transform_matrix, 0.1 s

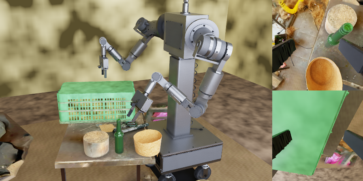R 420 -533 319, 2 0 -100, -1 -100 0, 96. L 451 304 282, 55 1 -83, 3 -100 1, 76. Camera 942 1736 1013, -32 -88 -34, -94 34 0
right matrix: 1.000 -0.008 0.017 0.420 -0.008 -1.000 -0.003 -0.533 0.017 0.003 -1.000 0.319; gripper: 0.096
left matrix: 0.831 0.032 0.555 0.451 0.029 -0.999 0.013 0.304 0.555 0.005 -0.832 0.282; gripper: 0.076

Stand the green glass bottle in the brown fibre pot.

left matrix: 0.763 0.032 0.645 0.454 0.024 -0.999 0.020 0.255 0.646 0.000 -0.764 0.270
